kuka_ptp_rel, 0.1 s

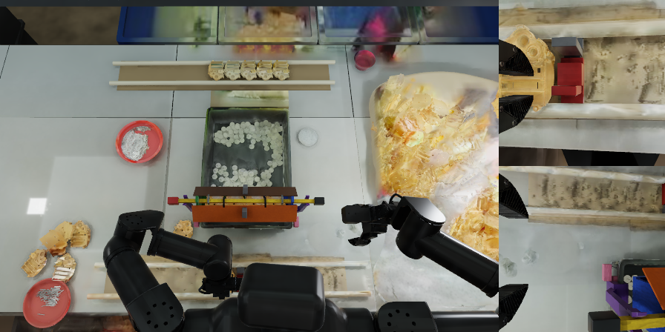R joints -77 -89 97 -138 -19 40 52, 288 -284 209, 0 26 -96, 100 0 0, 78. L joints -63 38 -118 -129 86 69 45, 111 147 40, 1 1 -100, -100 0 -1, 23. Camera 74 59 1389, 35 0 -94, 0 -100 0

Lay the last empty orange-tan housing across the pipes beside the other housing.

R: GRIP(78.8)
L: PTP_REL {A1 -1.44, A2 1.50, A3 0.31, A4 -2.03, A5 1.45, A6 0.94, A7 0.36}
L: GRIP(31.9)
